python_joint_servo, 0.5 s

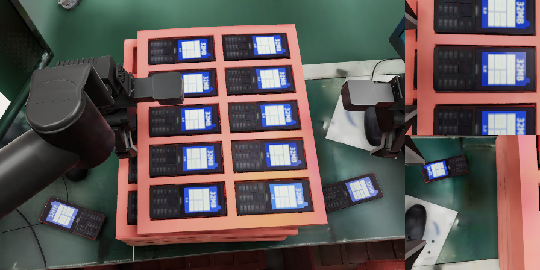R joints -38 -61 58 -99 6 32 68, 424 -326 141, 1 17 -99, 100 -4 0, 107. L joints -46 36 -65 -101 -22 54 -79, 451 138 166, 0 -16 -99, -100 2 -1, 107. Camera 159 27 914, 34 -2 -94, -7 -100 0
right.servo_j([-0.661, -1.066, 1.011, -1.723, 0.100, 0.551, 1.194])
right.gripper.move(0.107)
left.servo_j([-0.809, 0.634, -1.135, -1.768, -0.389, 0.946, -1.379])
left.gripper.move(0.107)

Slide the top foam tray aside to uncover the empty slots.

right.servo_j([-0.660, -1.064, 1.011, -1.722, 0.100, 0.551, 1.191])
left.servo_j([-0.863, 0.395, -1.235, -1.687, -0.447, 1.092, -1.396])
